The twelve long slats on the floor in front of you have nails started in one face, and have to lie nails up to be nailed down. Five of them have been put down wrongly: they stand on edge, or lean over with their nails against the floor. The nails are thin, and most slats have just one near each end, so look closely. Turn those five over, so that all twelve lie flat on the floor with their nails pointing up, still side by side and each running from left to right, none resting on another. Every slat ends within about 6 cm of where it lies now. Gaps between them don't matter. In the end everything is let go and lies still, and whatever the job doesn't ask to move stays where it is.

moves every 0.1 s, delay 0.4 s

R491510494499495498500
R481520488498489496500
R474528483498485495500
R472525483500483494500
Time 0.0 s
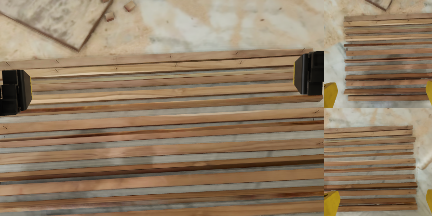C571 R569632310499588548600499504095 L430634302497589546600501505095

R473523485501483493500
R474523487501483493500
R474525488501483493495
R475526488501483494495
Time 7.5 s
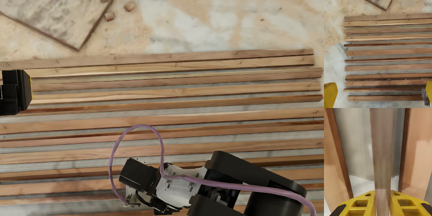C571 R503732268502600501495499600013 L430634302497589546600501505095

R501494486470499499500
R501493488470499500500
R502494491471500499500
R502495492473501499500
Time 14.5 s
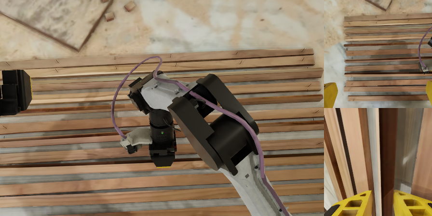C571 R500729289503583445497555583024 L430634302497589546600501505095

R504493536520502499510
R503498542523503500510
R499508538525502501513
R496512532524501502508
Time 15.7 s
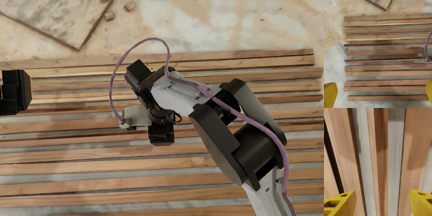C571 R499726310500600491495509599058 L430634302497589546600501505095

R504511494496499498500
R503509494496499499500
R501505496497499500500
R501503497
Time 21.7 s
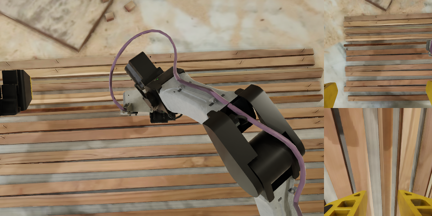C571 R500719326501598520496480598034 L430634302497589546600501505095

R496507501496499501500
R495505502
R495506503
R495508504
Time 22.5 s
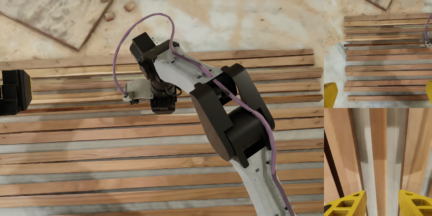C571 R500728330502600497496503600035 L430634302497589546600501505095

R495506503
R496504502
R497503503
R497503503
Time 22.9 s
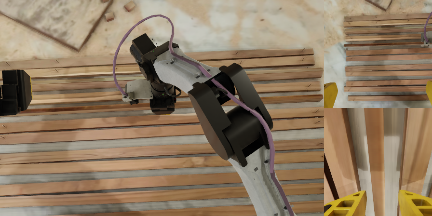C571 R500730331501600498496502600035 L430634302497589546600501505095

R498503502
R498503502
R498503502
R498503502
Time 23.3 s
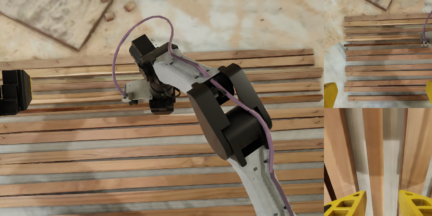C571 R499731331501600499495501600035 L430634302497589546600501505095

R498503503
R498502502
R498502502
R498502502
R499502502
R499502502
R499501502
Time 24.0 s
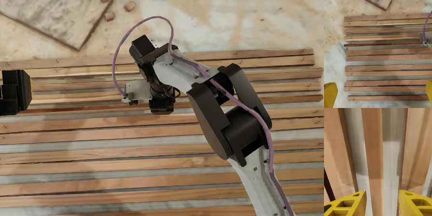C571 R499731331500600499495501600035 L430634302497589546600501505095

R499501502
R499501502
R499501502
R499501502
R499501502
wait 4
R501503502500501500485
R500505503501501500485
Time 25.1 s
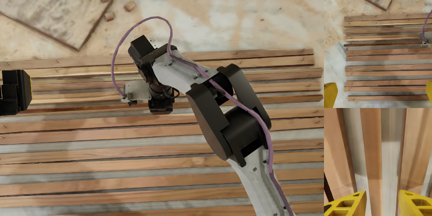C571 R499731331501600500495500600035 L430634302497589546600501505095

R498492511507502501481
R495478519513503503489
R494474521519504504495
R493471523524504505500
R491468528530505505500
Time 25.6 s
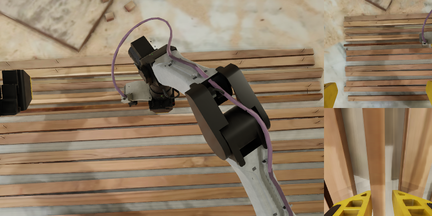C571 R499732331501600500495500600018 L430634302497589546600501505095

R489466532533505506500
R488466535537506507500
R488465538539506508500
R488466536539506509500
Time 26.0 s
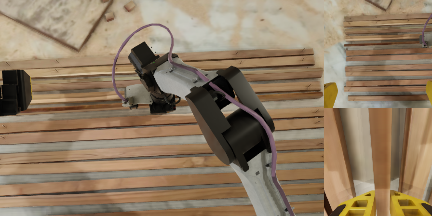C571 R500732331501599510494490599013 L430634302497589546600501505095

R488466534540506509500
R491475526536505507500
R494485518532503505500
R496487514523503504500
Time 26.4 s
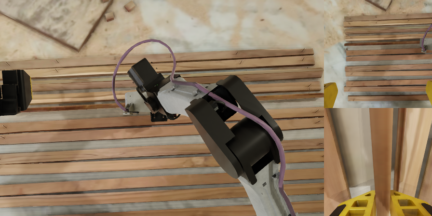C571 R500732332501594533495467594013 L430634302497589546600501505095

R499489511516502502500
R500474501508502502510
R501459490504502503510
R499454491494501505513
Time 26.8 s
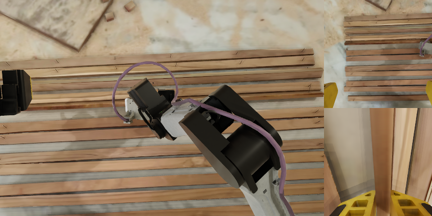C571 R500732333501582557495443582013 L430634302497589546600501505095

R494452500487499509507
R493465510481499510509
R498480510476498509506
R502487508472497507509
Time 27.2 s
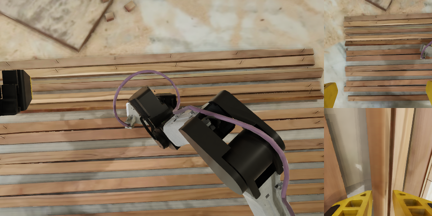C571 R501729330501580560494440580023 L430634302497589546600501505095

R500489506470496507506
R498493506469495507509
R499496504468495507506
R501500501466495508509
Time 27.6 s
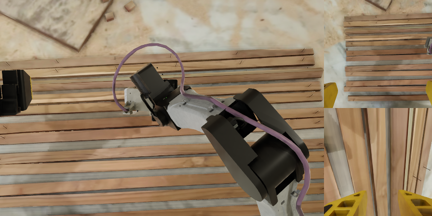C571 R500719334495588547498453588035 L430634302497589546600501505095

R502502500466496508506
R502505499468496508509
R501507499469496508506
R499509498476497508506
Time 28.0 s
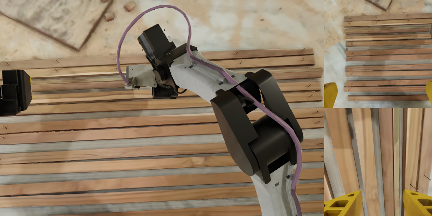C571 R499717342488597523499477597046 L430634302497589546600501505095

R499510496483498507500
R500506491488499505500
R498503493492499504500
R495502496496499504500
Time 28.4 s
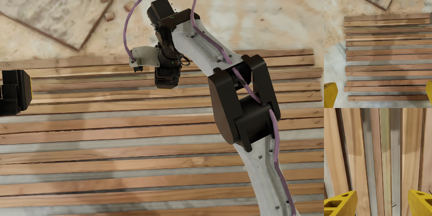C571 R499721349480598498497501600056 L430634302497589546600501505095

R495502497498500503500
R495503497498500503500
R494505497498500503500
R494508496498500503500
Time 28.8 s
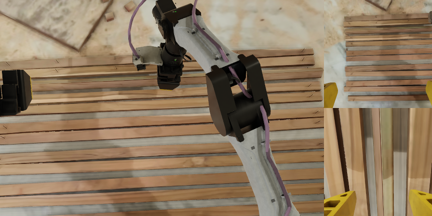C571 R500726349478597488496512599058 L430634302497589546600501505095

R493509496498499503500
R493506497499500503500
R494503497499500503500
R495500498499500503500
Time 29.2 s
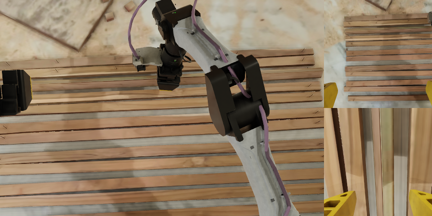C571 R500728349478597487496512599058 L430634302497589546600501505095

R495498498499500503500
R495497499499500503500
R496498498499500503500
R496497498499500503500
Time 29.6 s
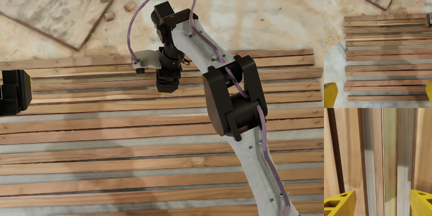C571 R499730348478597487495512599058 L430634302497589546600501505095

R496497498499500503500
R496496499499500503500
R495496499499500503500
R496496499499500503500
R496496499499500503500
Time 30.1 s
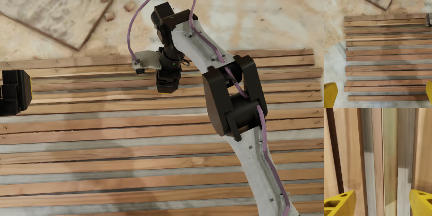C571 R499731348478597487495512599058 L430634302497589546600501505095

R496496499499500503500
R496496499499500503500
R496496499499500503500
R496496499499500503500
R497496499
R498497500
R499497500
R499497500
R499497500
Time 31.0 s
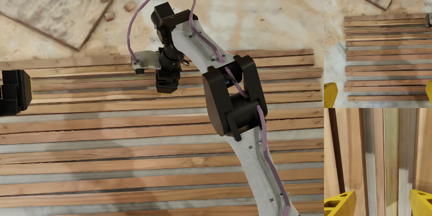C571 R498731348477596486495513599058 L430634302497589546600501505095

R499497500
R499497500
R500497500
R500497500
R500497500
R503498499501501493487
R506499498502502486487
R503489500505502488479
R499480504507502494486
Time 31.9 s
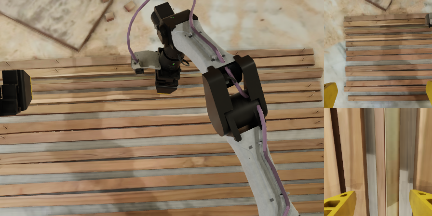C571 R498731348476596486495513599058 L430634302497589546600501505095

R502482504505502497479
R504480507505502498486
R501477514508502500484
R500478516509503500491
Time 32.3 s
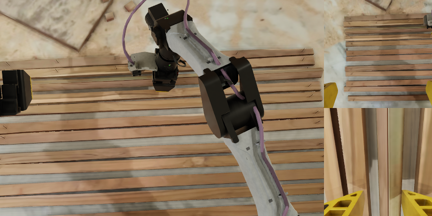C571 R497731346482598487495512599036 L430634302497589546600501505095

R499476520515503501495
R498474525521503502500
R497471532528504502500
R494467541533504503506
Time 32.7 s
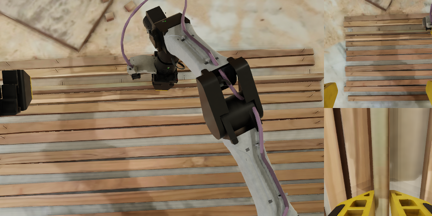C571 R497731345484598488495512599015 L430634302497589546600501505095

R492466548537504504500
R491465552540505505500
R491464552541504505500
R490463551542504505500
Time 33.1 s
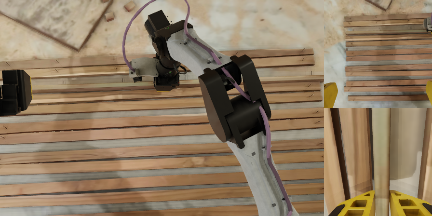C571 R499731346484599498495501600014 L430634302497589546600501505095

R490463545543504505500
R491463539544504505500
R493466531541503505500
R494469526538504505500
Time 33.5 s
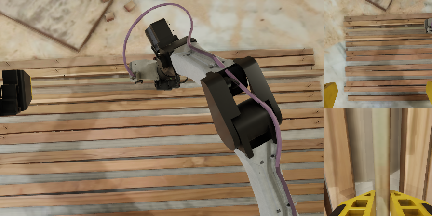C571 R499731350483596523495476597013 L430634302497589546600501505095

R495471523529503504500
R497474520522504503500
R502468506512504501514
R507463492505505500510
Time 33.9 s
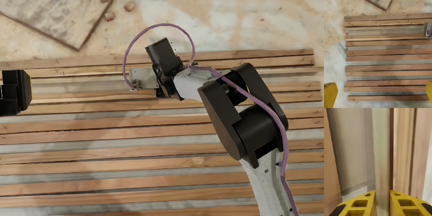C571 R498731352482585549496450586013 L430634302497589546600501505095

R506462492503505500505
R503456496495505499513
R501453501488506498513
R495459504484504496521
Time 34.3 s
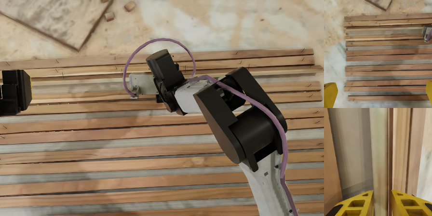C571 R499730351482579558495440580021 L430634302497589546600501505095

R489464506483502496514
R491469496480502494522
R496477485475503492515
R499485474470504489522
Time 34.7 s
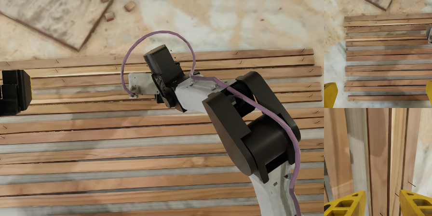C571 R499722348485585551494448585040 L430634302497589546600501505095

R499488467468504488515
R497487464468504487522
R498485462468504487514
R498484460474504489509
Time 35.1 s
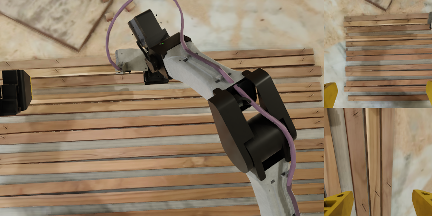C571 R492708352487592538493461592067 L430634302497589546600501505095

R500485457480504490500
R507490461484504491500
R508494474490503493500
R509499486494503495500
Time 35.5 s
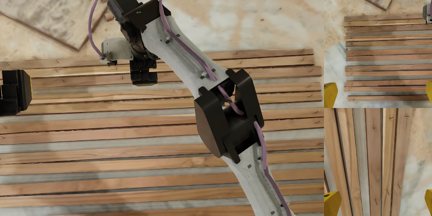C571 R486703350493599516492484598092 L430634302497589546600501505095

R510502493496503496500
R508501497498503497500
R507501498498503498500
R506501499499503498500
